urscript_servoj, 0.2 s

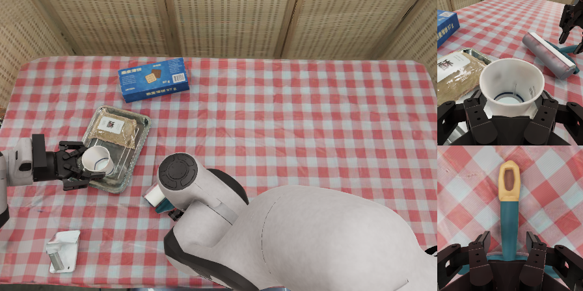R joints 3 23 31 -136 -29 154 142, 390 55 35, 1 -1 -100, -79 62 -1, 50. L joints 32 28 -1 -129 -66 114 102, 474 327 62, 29 -81 -51, -91 -40 12, 65. Camera 253 -19 860, 35 2 -94, 8 -100 1
servoj([0.0588, 0.4058, 0.5446, -2.3811, -0.5053, 2.6793, 2.4813]) # right
rq_move(105) # right
servoj([0.5642, 0.4833, -0.0153, -2.2578, -1.1575, 1.9875, 1.7850]) # left
rq_move(60) # left

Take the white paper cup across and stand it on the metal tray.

servoj([0.0794, 0.4552, 0.5269, -2.3386, -0.5223, 2.6802, 2.4843]) # right
rq_move(224) # right
servoj([0.5672, 0.5153, -0.0173, -2.2332, -1.1691, 1.9830, 1.8021]) # left
rq_move(0) # left
